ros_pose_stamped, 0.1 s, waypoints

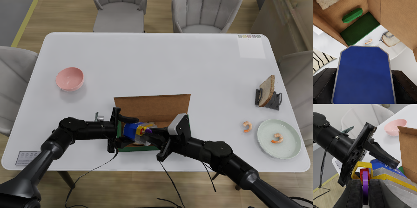R 246 6 260, 41 87 -27, 78 -49 -39, 4. L 293 68 186, 22 -83 -51, 77 -17 61, 53. Camera -3 -5 896, 49 -1 -87, -1 -100 1
right_pose: {position: {x: 0.2458, y: 0.0063, z: 0.2600}, orientation: {x: -0.746, y: -0.281, z: -0.431, w: 0.422}}
right_gripper: {position: 0.0044}
left_pose: {position: {x: 0.2927, y: 0.0675, z: 0.1861}, orientation: {x: 0.754, y: 0.433, z: -0.127, w: 0.477}}
left_gripper: {position: 0.0533}

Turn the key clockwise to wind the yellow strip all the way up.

right_pose: {position: {x: 0.2491, y: 0.0067, z: 0.2625}, orientation: {x: -0.747, y: -0.279, z: -0.433, w: 0.421}}
right_gripper: {position: 0.0000}
left_pose: {position: {x: 0.2923, y: 0.0691, z: 0.1861}, orientation: {x: 0.757, y: 0.431, z: -0.123, w: 0.476}}
left_gripper: {position: 0.0430}
